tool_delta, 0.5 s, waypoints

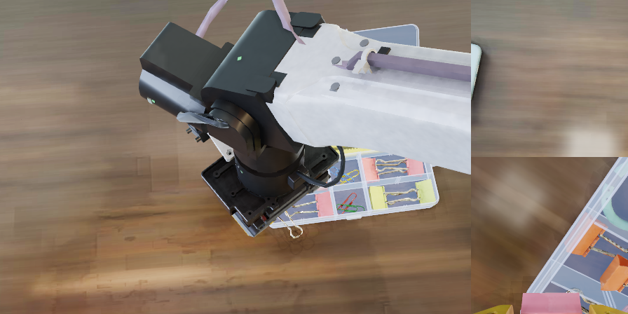R 6 670 221, 2 100 -1, 79 -1 62, 31. L -355 386 233, -3 88 48, 100 -1 7, 94. Camera 707, -4 93 37, 100 4 0

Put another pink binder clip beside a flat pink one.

R500500500500500500487 L500500500500500500501
